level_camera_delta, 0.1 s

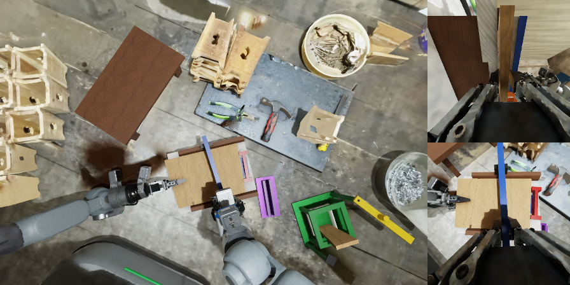R 25 815 -79, -14 90 42, 95 0 31, 14. L -103 875 -48, 97 -3 24, -3 -100 0, 21. Camera 1003, 0 100 9, 100 0 0

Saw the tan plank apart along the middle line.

R500501500498500499486 L499505499500500502502
